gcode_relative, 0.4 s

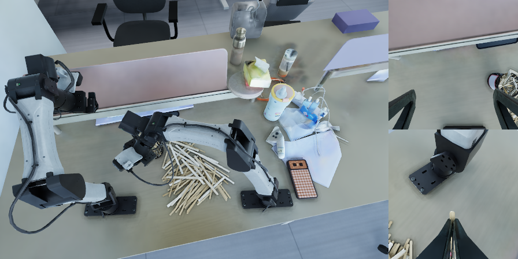R 104 200 171, -28 55 -79, 63 72 28, 5. L 271 355 312, 47 1 -88, -1 -100 -1, 98. Camera -200 -24 896, 52 -1 -85, -4 -100 -1

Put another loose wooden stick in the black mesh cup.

T1 G91 G1 X35.5 Y-0.2 Z21.6 A6.9 B9.1 C-10.9 S0.0
T2 G91 G1 X0.0 Y0.0 Z0.0 A0.0 B0.0 C0.0 S98.2
